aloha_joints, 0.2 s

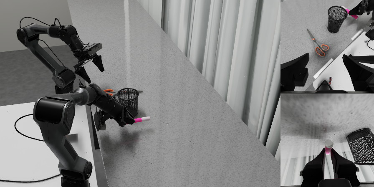R joints 60 69 -39 -50 46 -92, 230 -130 61, 68 8 -73, -2 100 9, 15. L joints -42 37 -38 -2 56 2, 136 174 117, 43 -43 -79, -71 -71 0, 99. Camera 26 -1061 808, 21 81 -55, 97 -26 0
[-0.740, 0.653, -0.668, -0.043, 0.972, 0.037, 1.00, 1.048, 1.210, -0.681, -0.870, 0.795, -1.598, 0.15]

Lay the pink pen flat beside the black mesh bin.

[-0.740, 0.654, -0.669, -0.043, 0.972, 0.037, 1.00, 1.042, 1.268, -0.626, -0.971, 0.803, -1.536, 0.00]
